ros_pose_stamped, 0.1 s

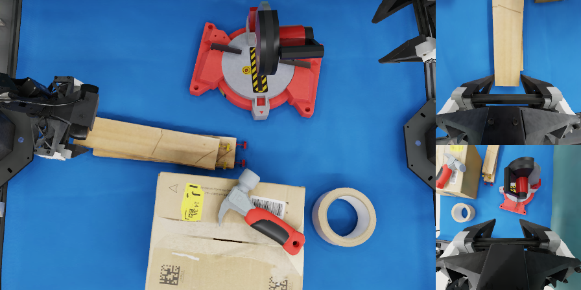R 127 -254 235, -5 46 -88, 100 9 -1, 63. L 21 268 31, -5 -34 -94, -99 15 0, 67. Camera -178 7 784, 23 0 -97, 2 -100 1
right_pose: {position: {x: 0.1273, y: -0.2539, z: 0.2346}, orientation: {x: -0.656, y: -0.715, z: -0.160, w: 0.179}}
right_gripper: {position: 0.0628}
left_pose: {position: {x: 0.0211, y: 0.2679, z: 0.0314}, orientation: {x: 0.643, y: -0.745, z: 0.113, w: 0.132}}
left_gripper: {position: 0.0667}

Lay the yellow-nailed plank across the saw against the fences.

right_pose: {position: {x: 0.1273, y: -0.2539, z: 0.2346}, orientation: {x: -0.657, y: -0.715, z: -0.160, w: 0.179}}
left_pose: {position: {x: 0.0191, y: 0.2726, z: 0.0270}, orientation: {x: 0.645, y: -0.747, z: 0.101, w: 0.127}}
left_gripper: {position: 0.0676}
